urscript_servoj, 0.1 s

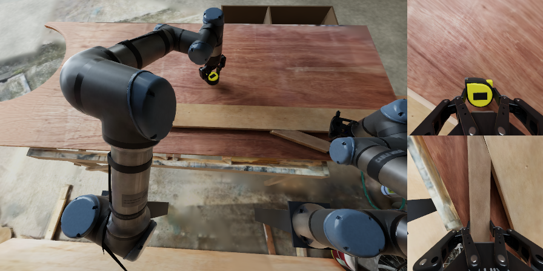R joints -87 -83 -146 -42 90 -67, 309 -505 26, -1 0 -100, 94 -35 -1, 51. L joints -109 -133 -73 -64 90 -58, 658 23 42, 0 -1 -100, 63 -78 0, 69. Camera 50 14 765, 37 5 -93, 5 -100 -3
servoj([-1.5269, -1.4513, -2.5424, -0.7331, 1.5711, -1.1723]) # right
rq_move(107) # right
servoj([-1.8972, -2.3156, -1.2817, -1.1195, 1.5656, -1.0052]) # left
rq_move(54) # left

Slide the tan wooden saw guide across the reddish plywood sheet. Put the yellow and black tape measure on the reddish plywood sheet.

servoj([-1.5299, -1.4833, -2.5113, -0.7235, 1.5713, -1.1746]) # right
rq_move(224) # right
servoj([-1.8971, -2.3204, -1.2849, -1.1119, 1.5653, -1.0059]) # left
rq_move(173) # left
